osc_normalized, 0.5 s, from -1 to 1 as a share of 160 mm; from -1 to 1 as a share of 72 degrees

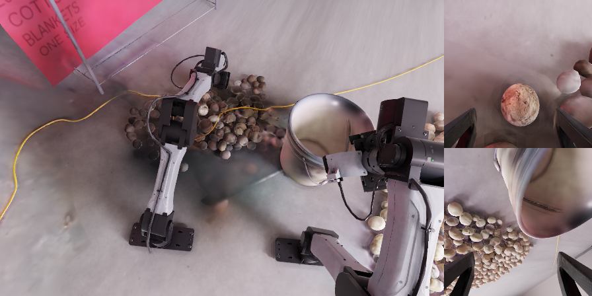R 173 -285 328, 44 -28 -86, 89 29 36, 78. L 658 122 69, 69 -12 -71, -16 -99 2, 70. Camera -124 42 848, 49 3 -87, 10 -100 2

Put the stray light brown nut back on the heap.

[0.000, 0.000, 0.000, 0.000, 0.000, 0.000, -0.60, 0.035, -0.016, -0.070, 0.000, 0.000, 0.000, -0.39]
